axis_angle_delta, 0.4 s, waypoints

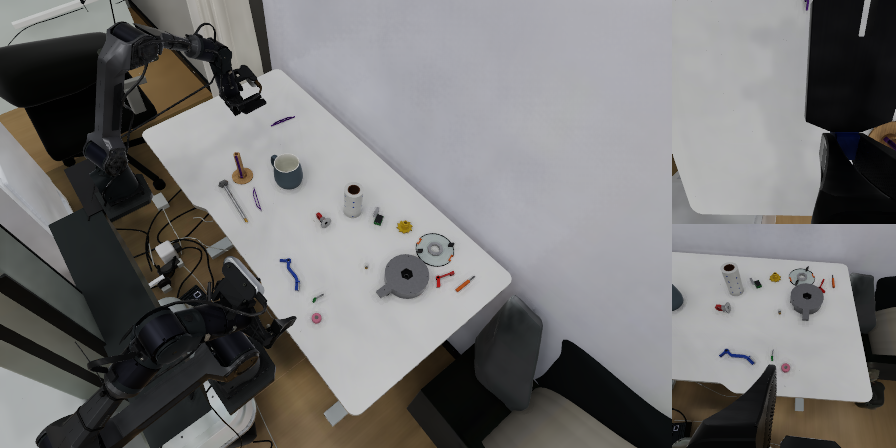R 100 -297 356, 76 3 -64, 8 -100 4, 100. L 405 410 155, 8 5 -100, -6 -100 -5, 16. Camera -2 -611 1095, 34 43 -84, 78 -62 0

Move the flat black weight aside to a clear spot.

left position: -5.0 -1.4 -9.0; rotation: -0.16 0.72 -0.68 6.6; gripper: 0.0
